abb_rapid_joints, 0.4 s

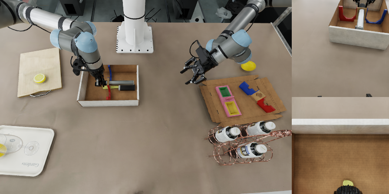R joints 31 -64 103 -89 109 157, 406 -195 67, 0 0 -100, -100 2 0, 35. L joints -43 -98 -96 -161 -123 -5, 435 260 144, 13 -64 -75, -98 -20 1, 70. Camera 855 -9 799, -43 7 -90, 6 100 5
T_ROB_R: MoveAbsJ [31.4,-64.2,103.3,-89.4,108.8,157.5], vmax, fine, tool0;
T_ROB_R: g_MoveTo 34.7;
T_ROB_L: MoveAbsJ [-42.6,-98.4,-95.7,-160.8,-123.0,-4.7], vmax, fine, tool0;
T_ROB_L: g_MoveTo 70.1;

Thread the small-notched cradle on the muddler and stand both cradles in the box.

T_ROB_R: g_MoveTo 0.0;
T_ROB_L: MoveAbsJ [-53.4,-88.1,-91.0,-172.1,-130.1,-5.9], vmax, fine, tool0;
T_ROB_L: g_MoveTo 70.3;
